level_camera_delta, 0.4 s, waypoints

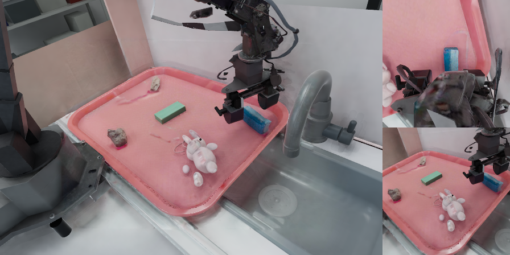R 64 271 357, 0 100 0, 91 0 41, 43. Camera 316, -10 64 76, 99 16 0

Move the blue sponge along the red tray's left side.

R502516502500500500496
